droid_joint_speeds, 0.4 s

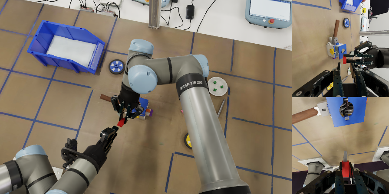R joints 109 -67 81 -69 -71 27, 381 -4 223, -64 12 -76, -22 -97 4, 20. L joints -136 -82 -139 -4 114 -113, 321 12 263, 74 -19 -64, 63 -11 77, 29. Camera 256 -122 972, 30 7 -95, 22 -98 0

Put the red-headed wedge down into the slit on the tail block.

[0.00, 0.00, 0.00, 0.00, 0.00, 0.00, 1.00, 0.04, -0.09, 0.01, 0.09, -0.03, 0.03, 0.72]
